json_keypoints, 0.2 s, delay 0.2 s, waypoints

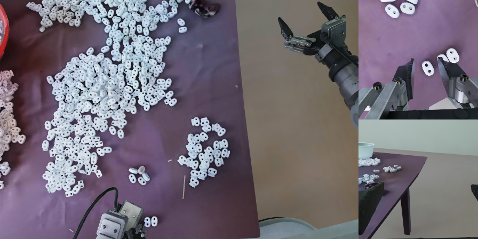R 546 -190 156, 95 18 -24, 19 -98 1, 100. L 182 276 40, 29 -20 -94, -57 -82 0, 28. Camera 135 184 965, 26 -6 -96, -22 -97 0
{"right": {"points": [431.2, -210.9, 185.3, 534.5, -130.4, 155.9, 556.8, -248.7, 156.8]}, "left": {"points": [147.4, 299.9, 152.8, 168.6, 256.4, 40.4, 195.7, 296.0, 40.4]}}

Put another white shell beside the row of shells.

{"left": {"points": [251.9, 296.0, 164.1, 242.5, 264.2, 46.1, 285.7, 287.3, 46.7]}}
